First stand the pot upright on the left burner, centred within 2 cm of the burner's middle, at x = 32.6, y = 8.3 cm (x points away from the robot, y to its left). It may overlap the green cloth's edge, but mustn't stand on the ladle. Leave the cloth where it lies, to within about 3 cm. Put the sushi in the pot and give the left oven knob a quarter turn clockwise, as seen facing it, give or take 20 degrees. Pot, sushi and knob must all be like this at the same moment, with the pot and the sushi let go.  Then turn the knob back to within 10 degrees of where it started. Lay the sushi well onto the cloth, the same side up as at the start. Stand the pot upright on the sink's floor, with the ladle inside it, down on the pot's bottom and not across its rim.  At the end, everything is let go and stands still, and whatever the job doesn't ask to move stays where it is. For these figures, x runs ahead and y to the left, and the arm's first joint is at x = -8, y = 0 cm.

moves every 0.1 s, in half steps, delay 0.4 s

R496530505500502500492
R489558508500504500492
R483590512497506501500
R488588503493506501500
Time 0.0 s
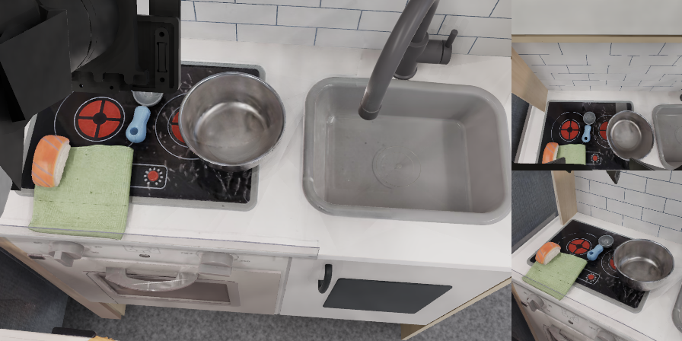C566 R472597317502569572600501497073

R491590505493510501490
R493592515496512500490
R489612515494512499500
R492602507489510499500
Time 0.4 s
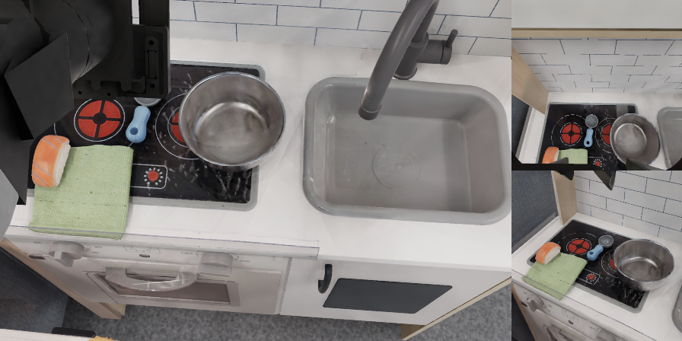C566 R469604318501569573600501497066

R494604508489510499491
R493602510494512499491
R491610509494510499500
R491602500491510500500
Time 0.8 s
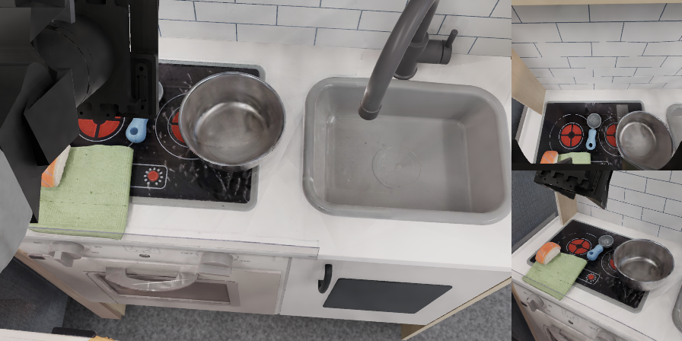C566 R467615320504569573600501494054

R496590500492510498491
R497576501494510499491
R496576500494508499500
R497576492492508498500
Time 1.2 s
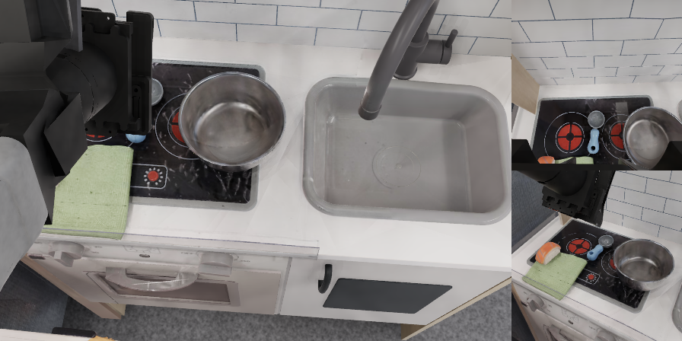C566 R465626322505569572600501492049

R498574486489508499500
R499566484489506499500
R500562485489506499500
R500562482489506499500
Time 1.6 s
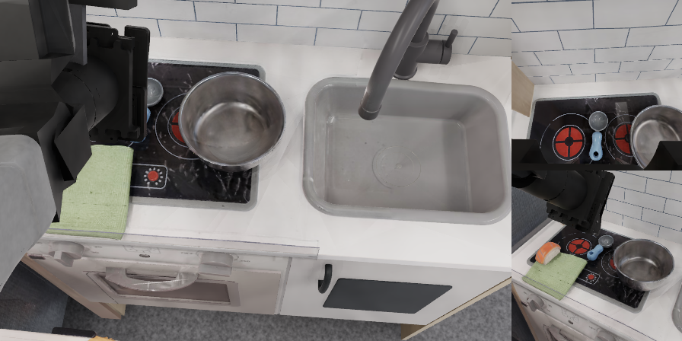C566 R464632325507568573599501489040

R499566479487506499500
R499568478487504499500
R500562476486504498500
R504556473486504498500
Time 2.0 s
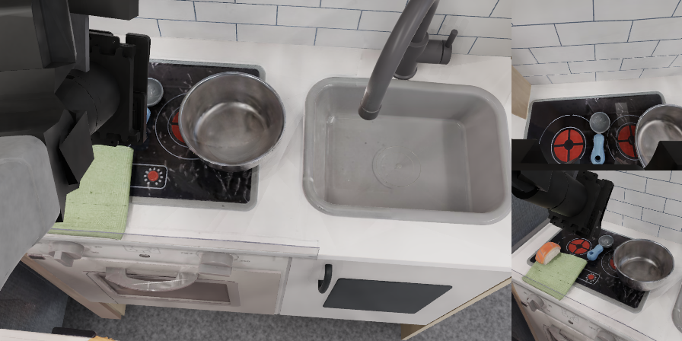C566 R464634327508567574599502488040

R502548472487504499500
R502548472487504499500
R502548472486504498500
R503550470486504498500
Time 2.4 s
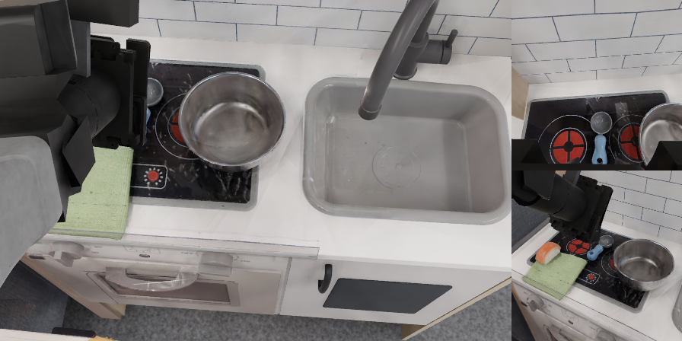C566 R463636327508567574599501488040

R504544473487502499500
R502528481491502500500
R503510495
hold
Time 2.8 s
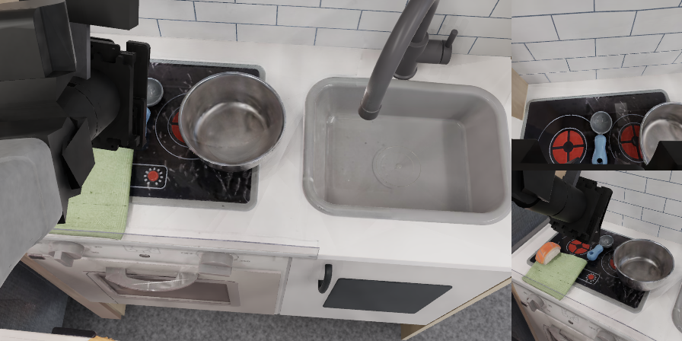C566 R463639326509568573599501487040

hold
hold
R501498503
hold
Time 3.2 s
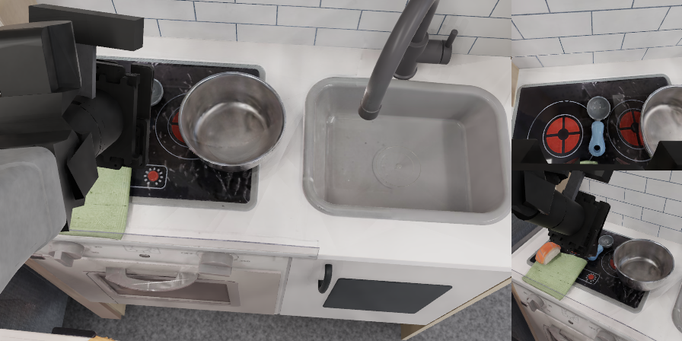C566 R464643323510571570599500486040

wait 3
R499496502
R499496502
R499496502
R499496502
R499496502
R499496502
R499498502
hold
R499496502
R502504519
R507512536
R505512536
R508510539
R505506537
R506506540
R504508533
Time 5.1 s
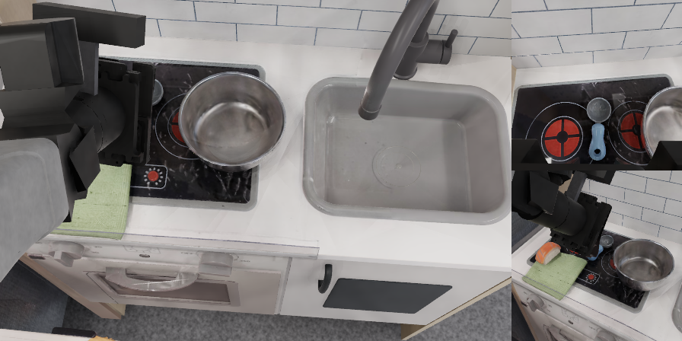C566 R464646326511572568599500485040

R503508526
R501508521
R500510520
R500510520505496498500
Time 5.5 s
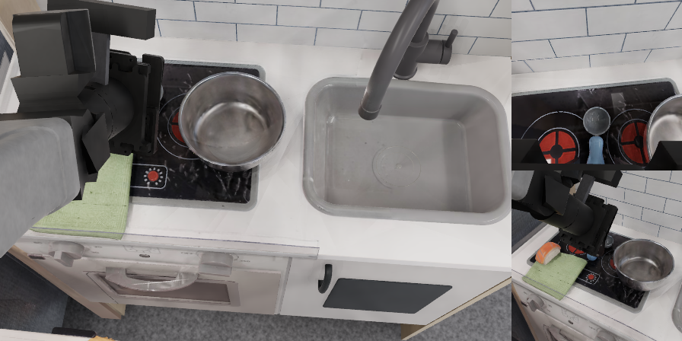C566 R465648329511572568599500484040

R500510518
R501506516
R501502512
R500500509
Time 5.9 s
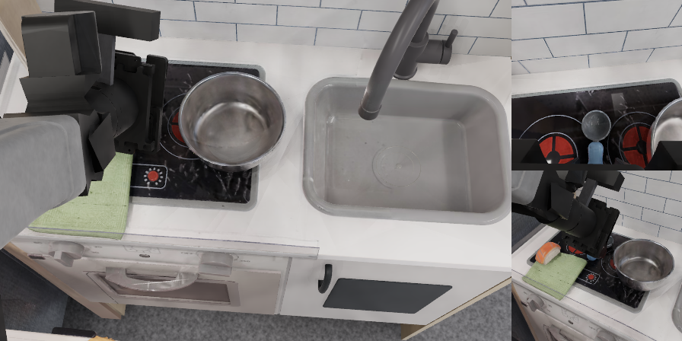C566 R465650330511572568599500484040

R500498509
R499500506
R499500506
R500500504
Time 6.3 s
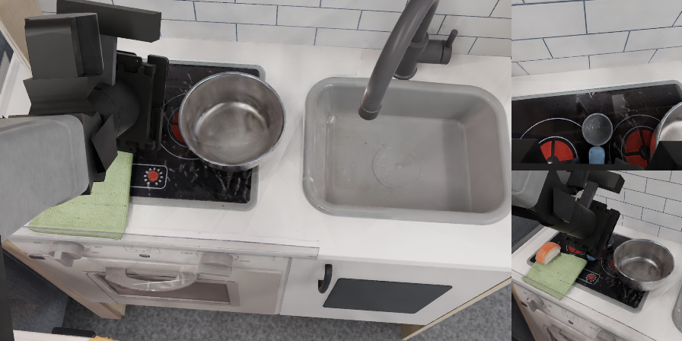C566 R465651332511571569599500484040

hold
hold
hold
hold
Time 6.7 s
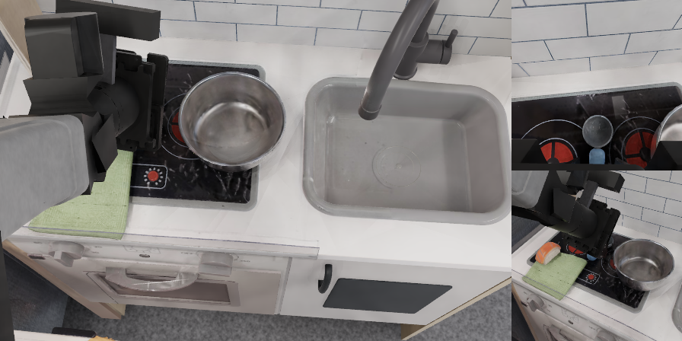C566 R465651332511571570599500484040

hold
R499500502499500502469
R499500502499500502469
R500500500500500500483
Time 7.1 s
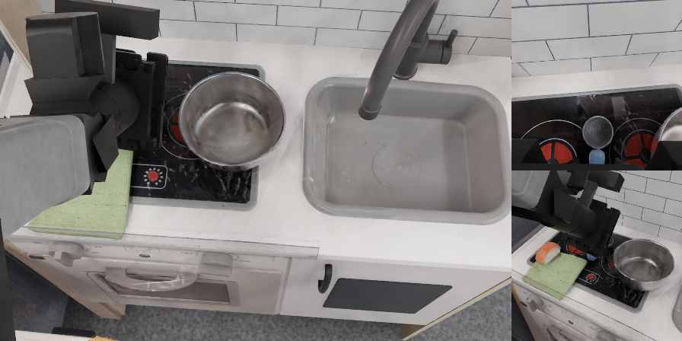C566 R465651332511571570599499485040

R501502498498500499495
R501502498498500499495
R499502497498500499495
R501476489498502499505
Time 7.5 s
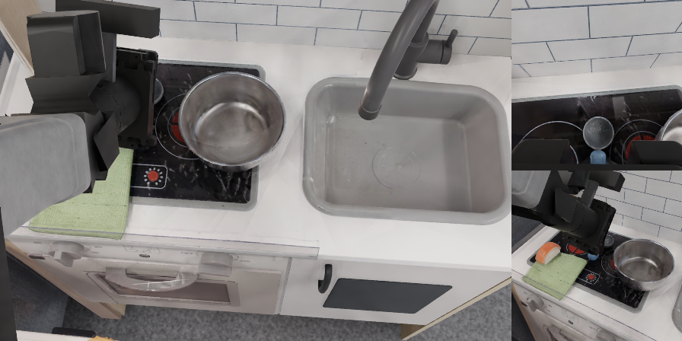C566 R465650333510570570599500486015

R502450481
R511448452500504500500
R518450429502506501500
R522468415502508501500
R525504399491508500500
R522526400487508500500
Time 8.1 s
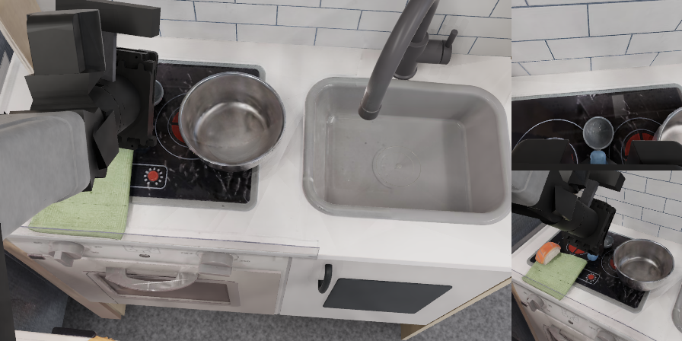C566 R466646331511570571599500485015

R520528410487508500500
R516520424491506500500
R513512440493504501500
R508518455496504500500
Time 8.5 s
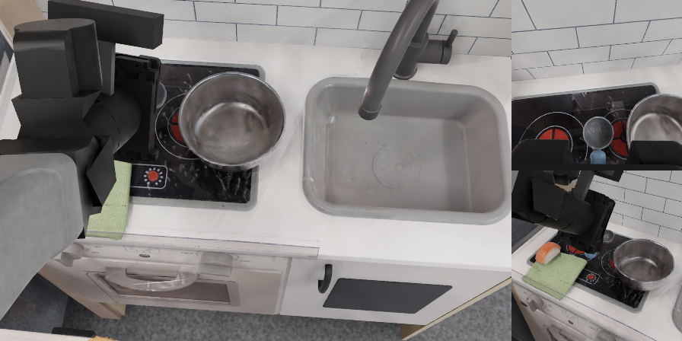C566 R469642322513568572598500482015

R505526465495502502500
R501532470
R502528477
R501528483
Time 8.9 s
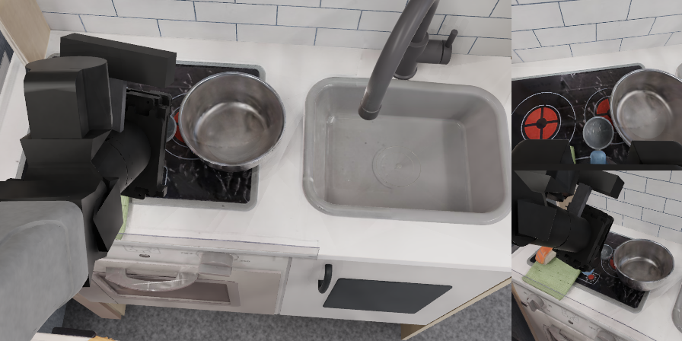C566 R471644315514569570598500480015

R500532485
R501532483498502499500
R501526483
R500518485
